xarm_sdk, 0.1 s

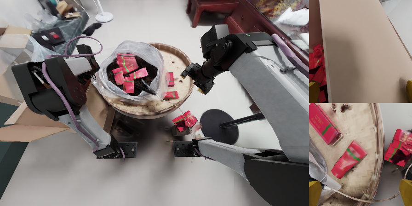R 297 -182 631, 32 -1 -95, -62 -76 -20, 84. L 449 463 523, 24 76 -60, 95 -30 0, 93. Camera 33 12 990, 41 -2 -91, -2 -100 1
right.set_servo_cartesian([297.3, -182.2, 631.2, -167.9, -14.1, -42.2])
right.set_gripper_position(757)
left.set_servo_cartesian([449.3, 462.7, 523.0, 179.9, -53.0, 72.7])
left.set_gripper_position(837)

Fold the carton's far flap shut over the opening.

right.set_servo_cartesian([297.4, -182.1, 631.4, -167.9, -14.1, -42.2])
right.set_gripper_position(760)
left.set_servo_cartesian([427.5, 473.4, 539.9, 178.1, -49.1, 73.1])
left.set_gripper_position(833)
